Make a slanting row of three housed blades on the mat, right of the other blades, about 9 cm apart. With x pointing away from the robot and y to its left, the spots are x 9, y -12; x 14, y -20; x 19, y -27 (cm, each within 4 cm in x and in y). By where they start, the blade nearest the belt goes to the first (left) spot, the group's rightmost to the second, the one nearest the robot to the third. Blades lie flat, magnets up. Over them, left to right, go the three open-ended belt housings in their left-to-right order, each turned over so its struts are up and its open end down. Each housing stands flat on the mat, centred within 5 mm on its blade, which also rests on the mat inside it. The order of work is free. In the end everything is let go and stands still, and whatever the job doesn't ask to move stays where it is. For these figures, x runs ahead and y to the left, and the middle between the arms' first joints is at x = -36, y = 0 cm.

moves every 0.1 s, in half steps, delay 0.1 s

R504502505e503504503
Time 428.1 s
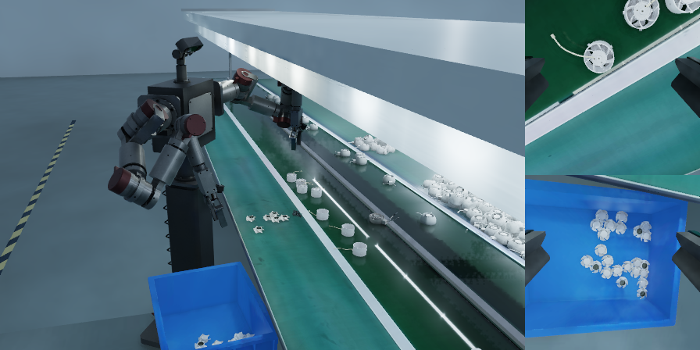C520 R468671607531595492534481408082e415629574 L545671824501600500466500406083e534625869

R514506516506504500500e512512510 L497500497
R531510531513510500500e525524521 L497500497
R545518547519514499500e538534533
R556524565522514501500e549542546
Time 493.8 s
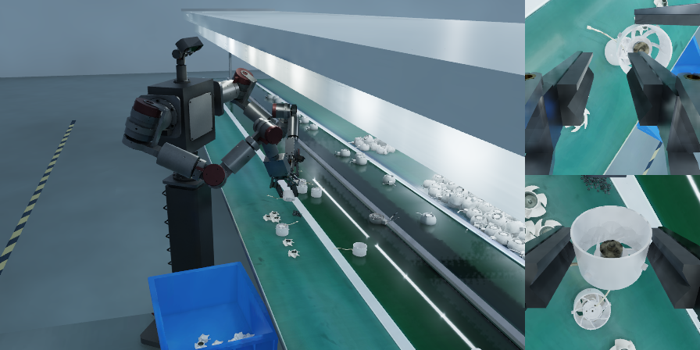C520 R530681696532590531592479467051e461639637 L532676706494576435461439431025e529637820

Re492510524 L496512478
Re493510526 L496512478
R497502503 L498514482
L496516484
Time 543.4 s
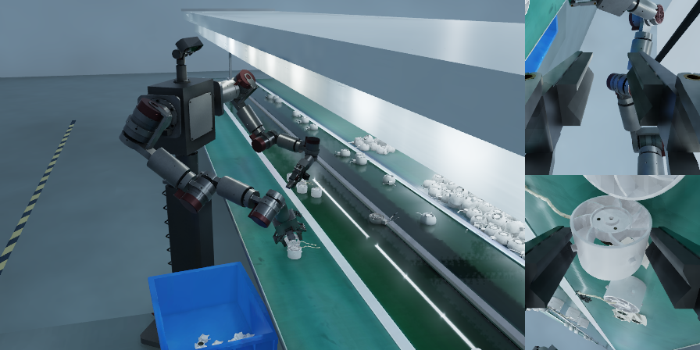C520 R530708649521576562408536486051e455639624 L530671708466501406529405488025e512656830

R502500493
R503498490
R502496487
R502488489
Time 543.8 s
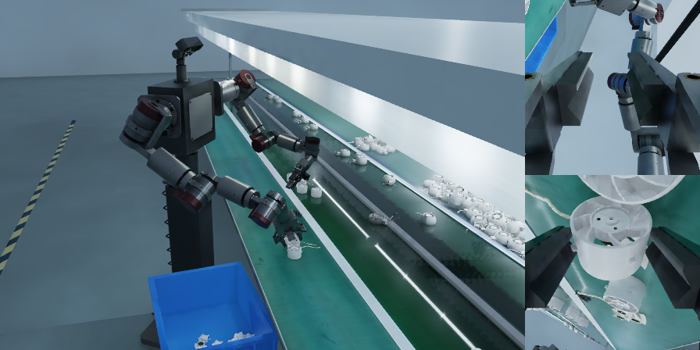C520 R530708648520576562408536486051e456638623 L530671708466501406529405488025e512656830

R502482493
R501478497
R501476502
R500474506
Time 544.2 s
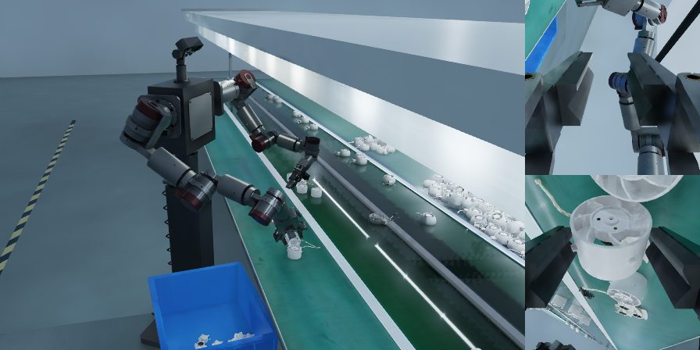C520 R531704646521576562408536487051e456637622 L530671708466501406529405488025e512656830

R499476509
R499478509
R498478511
R499482509
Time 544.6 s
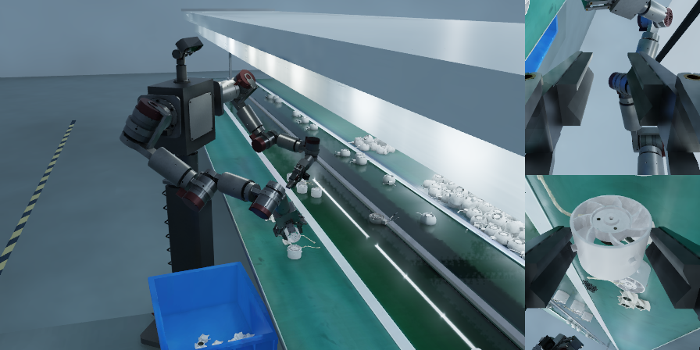C520 R530699647521576562408536487051e457637624 L530671708466501406529405488025e512656830

R499490509
R499494504
hold
hold
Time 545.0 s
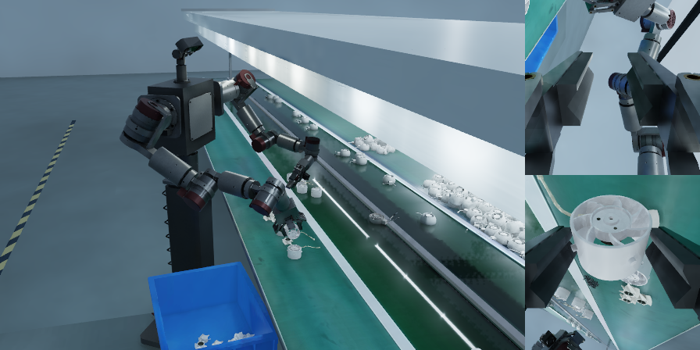C520 R530697649521576562408536487051e457638626 L530671708466501406529405488025e512656830

hold
R501502502494498496490
R500502500491496493490
R495502504487490488490
R498502505481486483490
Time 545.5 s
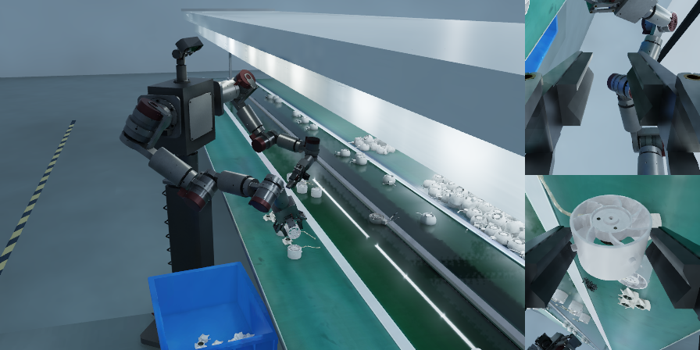C520 R531696648523578558410540483051e456639628 L530671708466501406529405488025e512656830

R496504508479484482490
R496504506478484480490
R496504506477486479490
R495504508475484479490
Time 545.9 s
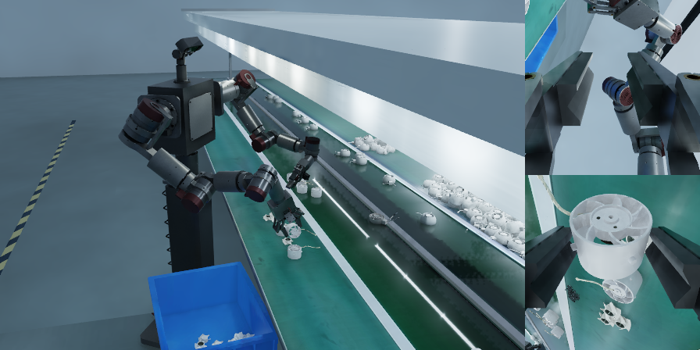C520 R530696649530583546421549463051e452646636 L530671708466501406529405488025e512656830

R495506508475484479490
R496504506475484477490
R494504507475484477490
R494506507475482477490
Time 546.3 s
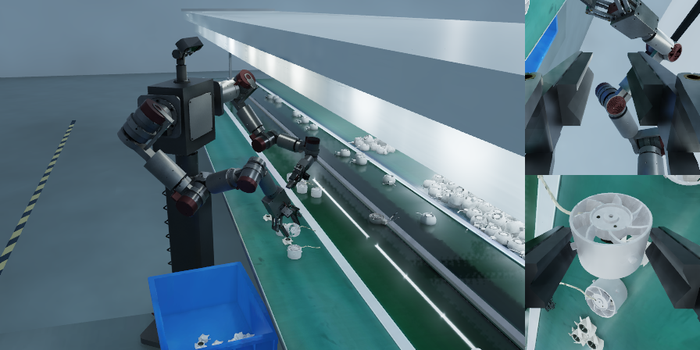C520 R530696650540585534436552444051e444653641 L530671708466501406529405488025e512656830

R496506506475482479490
R495506504475484479490
R495504504475484477490
R493506505475484477490
